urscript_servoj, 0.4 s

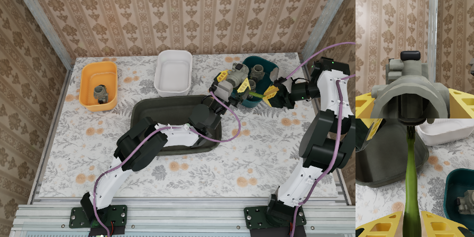R joints -23 106 93 -81 -55 -91, 362 -291 208, 24 78 -58, 94 -33 -6, 16. L joints -58 136 89 76 -16 5, 397 -183 276, 71 -54 46, -63 -78 6, 59. Camera -154 -19 956, 50 4 -86, 1 -100 -5
servoj([-0.4098, 1.8548, 1.6300, -1.4120, -0.9572, -1.5858]) # right
rq_move(212) # right
servoj([-1.0131, 2.3726, 1.5614, 1.3183, -0.2751, 0.0932]) # left
rq_move(96) # left

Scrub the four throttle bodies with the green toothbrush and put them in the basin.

servoj([-0.4406, 1.8512, 1.6724, -1.5145, -0.9544, -1.5920]) # right
rq_move(255) # right
servoj([-1.0118, 2.3765, 1.5602, 1.3225, -0.2754, 0.0895]) # left
rq_move(207) # left
